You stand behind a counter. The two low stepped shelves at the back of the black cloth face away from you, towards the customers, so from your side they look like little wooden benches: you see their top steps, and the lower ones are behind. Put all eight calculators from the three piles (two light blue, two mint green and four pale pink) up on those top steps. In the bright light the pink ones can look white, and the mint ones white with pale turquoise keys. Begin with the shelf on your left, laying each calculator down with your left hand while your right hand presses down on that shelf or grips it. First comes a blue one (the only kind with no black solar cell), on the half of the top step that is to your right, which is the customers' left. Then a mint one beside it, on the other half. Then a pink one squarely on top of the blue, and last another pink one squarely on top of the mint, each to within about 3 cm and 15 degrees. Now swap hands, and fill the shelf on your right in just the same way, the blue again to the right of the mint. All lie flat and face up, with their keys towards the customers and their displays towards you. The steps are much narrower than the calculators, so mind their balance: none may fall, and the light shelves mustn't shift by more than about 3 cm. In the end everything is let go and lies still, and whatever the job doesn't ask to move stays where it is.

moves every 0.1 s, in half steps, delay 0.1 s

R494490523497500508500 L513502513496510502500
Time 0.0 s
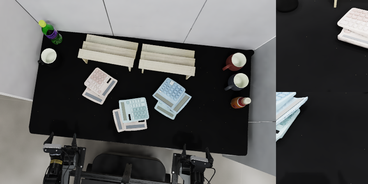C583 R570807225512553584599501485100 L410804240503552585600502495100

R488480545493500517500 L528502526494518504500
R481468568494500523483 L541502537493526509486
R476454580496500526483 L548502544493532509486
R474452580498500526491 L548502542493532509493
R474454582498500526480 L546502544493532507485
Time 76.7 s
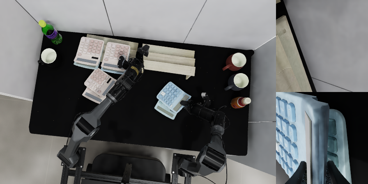C583 R559840279437566541546574451015 L507808339539553575525415547099

R496510494496500500486 L500538496494500504500
R496508496 L500536496494500504500
R498508496 L500534496494500504500
R498508494 L500534496492500505500
R498506494 L500534496492498505500
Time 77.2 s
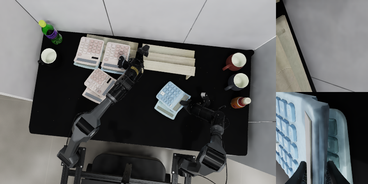C583 R559840280437566541545574451015 L507808339540553575525415546099

R498506496 L500534496492498505500
R498506496 L498532496492498505500
R500504496 L500530496494500504500
R500506496 L500530496494500504500
R500492496 L500532496492498505500
R500480494498502500490 L500530496492498505500
R495458484504518500490 L498530496492498505500
R492438477512530497490 L500528498494500504500
R490426475520538496490 L500528498494500502500
R491416487528544498490 L500530498494500502500
R493414493530548500490 L498530498494498504500
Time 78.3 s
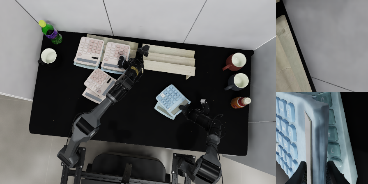C583 R557836273446568549539573444015 L507808339540553575525415546099

R496414496530548500490 L498530498492498505500
R498412498530548502490 L500530496492498505500
R500408502530548502490 L500530496494500504500
R505404512528546504490 L500528498494500504500
R510402521527542506490 L500530496494498502500
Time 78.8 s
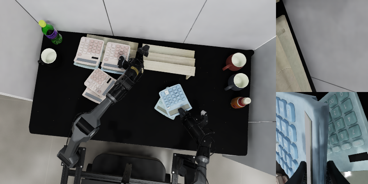C583 R555825269467561572524579444015 L507808339540553575525415546099

R515406533523534506490 L498530496492498505500
R515410543520528504490 L500530496492498505500
R517410557518524503490 L500530496492500505500
R517414563516520501490 L500528498494500504500
R518424569510516501490 L500528498494500504500
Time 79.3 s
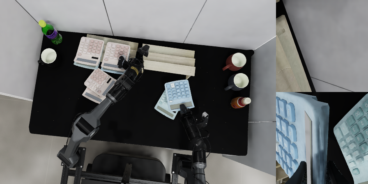C583 R556815274481556581510583445015 L507808339540553575525415546099

R518432571508514501490 L500528498494500504500
R516438575506514502490 L500530498494500504500
R516438577504514502490 L498530496494500504500
R517440581504514502490 L498530496492500505500
R514442577504514502490 L500530496492498505500
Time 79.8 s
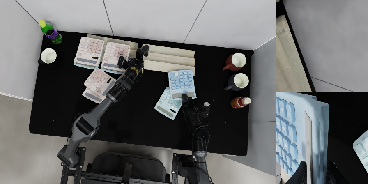C583 R558811287488560579504580440015 L507808339540552575525415546099

R508450556504510502490 L498530498493498507500
R508456546502510502490 L500530498494500504500
R507458544502510500490 L500530498494500504500
R507458544502510500490 L500528498494500504500
R507456538504508500490 L498530496492498505500
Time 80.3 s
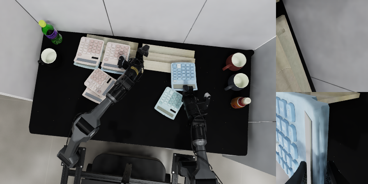C583 R559810298494565575499575434015 L507808339540553575525415546099

R506456528508506501490 L498530496492498505500
R506456524508506501490 L500530496494500504500
R504460524506506500490 L500528498494500504500
R504460526506506500490 L500530498494500504500
R504460526506508500490 L498530496492498505500
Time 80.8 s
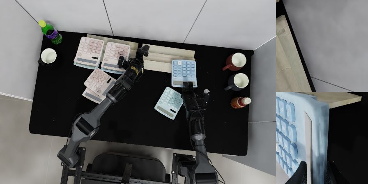C583 R559811301497568573497573431015 L507808339540553575525415546099

R504460528506508500490 L498530496492498505500
R506458522508506499490 L500530496492498505500
R507456517510504499490 L500528498494500504500
R507454513510502501490 L500528498494500504500
R505454512510502501490 L500528498494500504500
